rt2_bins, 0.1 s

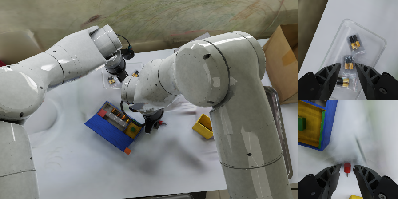R 321 -89 18, -10 -22 -97, 92 -40 0, 31. L 522 32 29, 8 -16 -98, -91 -42 0, 31. Camera 102 -4 864, 34 -6 -94, -12 -99 2

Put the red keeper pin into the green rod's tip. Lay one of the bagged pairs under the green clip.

0 128 128 128 128 128 128 165 128 128 125 129 128 128 151
